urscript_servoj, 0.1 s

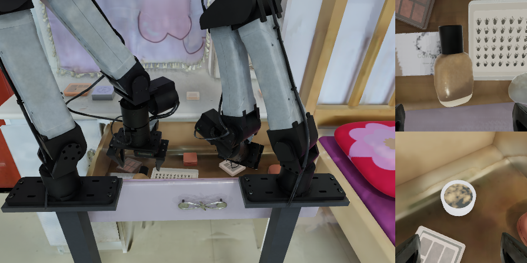R joints 43 120 14 35 48 64, 231 -186 -87, 66 -41 -63, -50 -86 3, 68. L joints -50 84 25 -27 -7 -43, 137 103 -42, 14 3 -99, -11 -99 -5, 88. Camera -411 -3 413, 84 -5 -55, -5 -100 3
servoj([0.7504, 2.1028, 0.2420, 0.6094, 0.8446, 1.1177]) # right
rq_move(77) # right
servoj([-0.8649, 1.4611, 0.4320, -0.4716, -0.1262, -0.7468]) # left
rq_move(26) # left

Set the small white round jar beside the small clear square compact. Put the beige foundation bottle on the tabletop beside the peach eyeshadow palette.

servoj([0.7536, 2.1051, 0.2431, 0.6242, 0.8596, 1.1245]) # right
rq_move(75) # right
servoj([-0.8679, 1.4620, 0.4328, -0.4826, -0.1304, -0.7485]) # left
rq_move(24) # left
